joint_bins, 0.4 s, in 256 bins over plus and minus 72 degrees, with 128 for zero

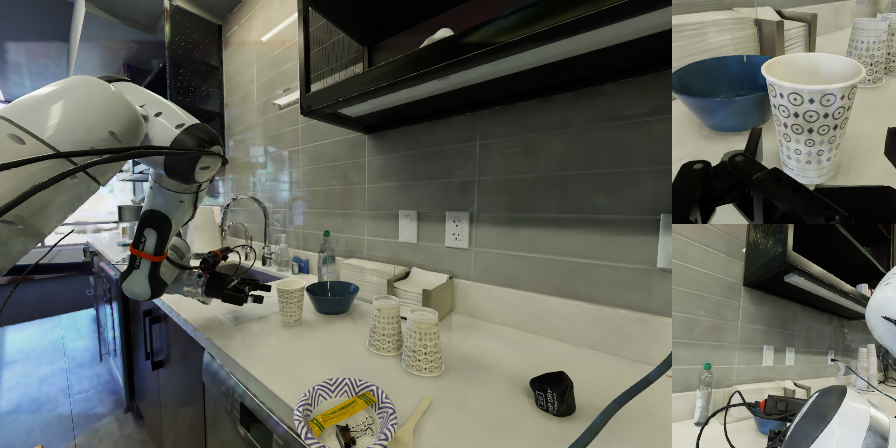R joints -1 41 52 -123 -102 72 -29, 538 198 84, 68 -71 -18, -72 -69 -2, 83. Camera 118 -462 346, 73 68 -8, 68 -73 0

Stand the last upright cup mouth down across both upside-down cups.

129 127 127 128 129 129 128 255
